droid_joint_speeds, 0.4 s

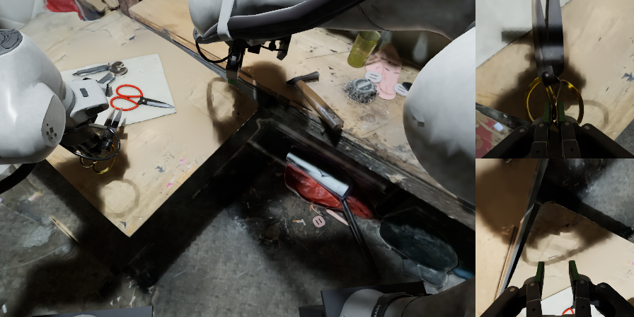R joints 36 27 -14 -105 10 132 125, 591 -41 129, 1 3 -100, -96 28 0, 33. L joints 13 1 -13 -156 0 158 17, 407 298 65, 2 -1 -100, -27 -96 0, 8. Camera 82 28 695, 43 -9 -90, -8 -99 6

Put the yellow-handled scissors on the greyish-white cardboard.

[0.00, 0.00, 0.00, 0.00, 0.00, 0.00, 0.00, 0.62, 0.01, 0.43, 0.26, 0.70, -0.02, -0.28, -0.40, 1.00]
